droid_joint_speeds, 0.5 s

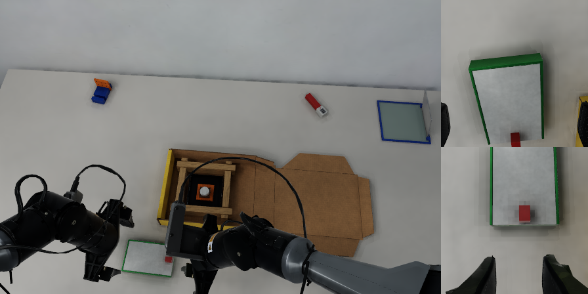R joints 59 95 -49 29 25 -53, 144 38 80, 1 47 -88, 100 -5 -1, 30. L joints -27 73 -33 -14 47 -101, 160 175 82, 2 -19 -98, 99 -15 5, 84. Camera 14 -31 821, 45 3 -89, 6 -100 0

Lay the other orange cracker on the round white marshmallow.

[0.00, 0.00, 0.00, -0.01, 0.00, 0.02, 0.70, 0.17, 0.29, -0.40, 0.00, -0.01, 0.60, 0.21]
